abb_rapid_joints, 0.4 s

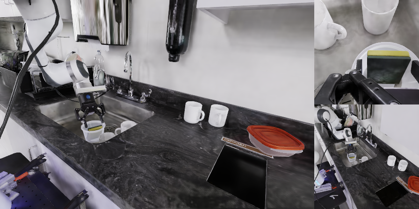R joints 39 34 -10 -114 -22 118 -28, 458 157 88, -16 -59 -79, -96 29 -2, 78. Camera 13 -471 497, 80 48 -36, 54 -84 7
MoveAbsJ [39.4,34.5,-9.6,-114.0,-22.4,118.1,-27.9], vmax, fine, tool0;
g_MoveTo 77.5;

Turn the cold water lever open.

MoveAbsJ [38.0,18.6,-11.1,-125.2,-22.6,123.6,-25.2], vmax, fine, tool0;
